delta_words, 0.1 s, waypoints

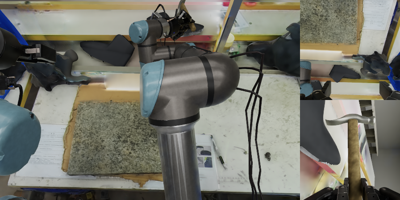R 180 677 805, 73 37 58, 30 -93 21, 25. L -278 416 363, 2 86 51, -100 2 -1, 87. Camera 859, 0 85 52, 100 0 0

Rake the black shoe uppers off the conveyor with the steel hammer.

R left 5 up 20 away 10 tipaway 0 close 25
